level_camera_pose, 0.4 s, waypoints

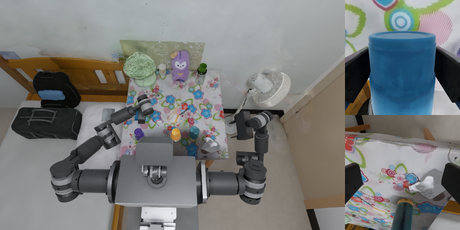R 404 1092 484, -25 95 18, 2 19 -98, 85. L -192 1135 605, -15 97 17, 1 17 -99, 60. Camera 1212, 2 88 48, 100 -2 0
R601773371475595518502519402085 L452784401485597517501517401060

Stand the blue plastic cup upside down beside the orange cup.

R601773371475595518502519402086 L461782403513588545524541412058
